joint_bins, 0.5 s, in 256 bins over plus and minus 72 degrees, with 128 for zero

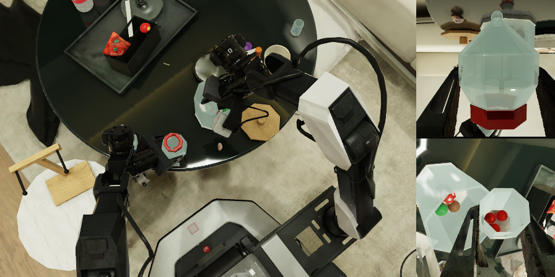R joints 7 120 -92 37 21 -119, 431 -218 201, 33 40 -85, 66 54 52, 31. L joints -35 155 -117 12 -42 -141, 423 -87 97, 1 -82 -58, 100 2 -1, 66. Camera 167 -18 992, 23 -17 -96, -59 -81 0

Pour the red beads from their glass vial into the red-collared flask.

146 143 102 138 112 116 45 128 128 128 128 128 128 131
